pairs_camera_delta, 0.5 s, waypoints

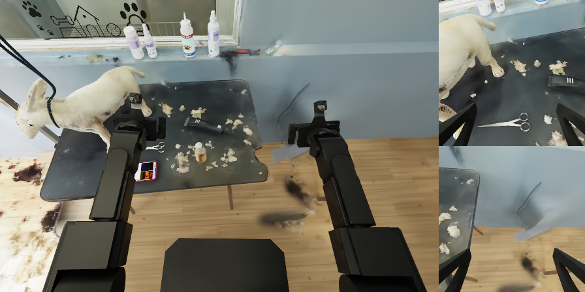R 289 -66 648, 7 -43 90, 99 -6 -11, 99. L -241 -88 638, -8 -46 88, 99 8 13, 99. Base. Camera 709, 0 -50 -87

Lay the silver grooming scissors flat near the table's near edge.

R: grip=+1 | L: position x=+0 y=+0 z=+0 grip=+1 | base forward=+25 left=+5 turn_left=-1.4
